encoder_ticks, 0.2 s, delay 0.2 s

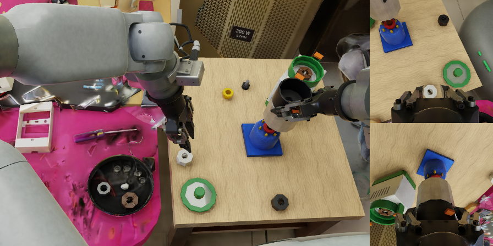R joints -99 -44 54 128 -50 10 -27, 459 -155 174, 51 23 -83, -42 91 -1, 75. L joints 130 54 -79 -99 -53 17 47, 409 52 98, -14 -38 -92, -96 29 2, 34. Camera 3 205 869, 50 -16 -85, -9 -99 14
927,1549,2659,3508,1478,2163,1743,75,3530,2659,1152,927,1441,2241,2585,34

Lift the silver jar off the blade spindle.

1094,1705,2482,3525,1244,2291,1926,34,3577,2739,1103,1025,1401,2206,2601,34
